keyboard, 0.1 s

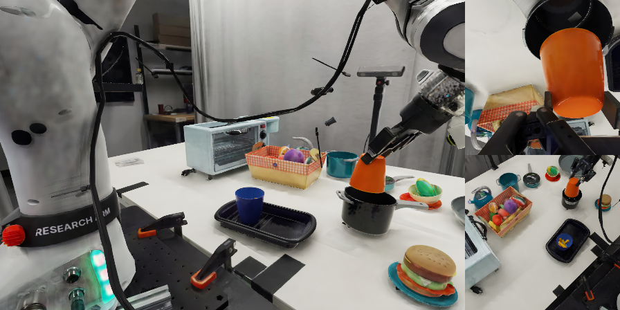R 328 173 576, -39 79 48, -83 -8 -56, 55. Camera 351, -1 26 97, 100 3 0

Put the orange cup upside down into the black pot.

> x40
